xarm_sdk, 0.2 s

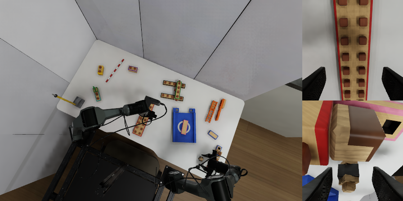R 165 -446 37, -5 49 -87, -100 -6 3, 53. L 280 11 85, 1 0 -100, 2 -100 0, 77. Camera 153 -96 1151, 20 10 -97, 42 -91 0
right.set_servo_cartesian([165.1, -445.9, 36.9, 178.3, 29.5, -87.4])
right.set_gripper_position(453)
left.set_servo_cartesian([279.7, 11.2, 85.3, -179.9, -0.3, 1.1])
left.set_gripper_position(653)

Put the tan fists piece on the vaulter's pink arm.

right.set_servo_cartesian([169.4, -442.3, 37.9, 179.6, 29.9, -86.1])
right.set_gripper_position(424)
left.set_servo_cartesian([279.9, 11.4, 85.1, -179.8, -0.4, 1.1])
left.set_gripper_position(662)
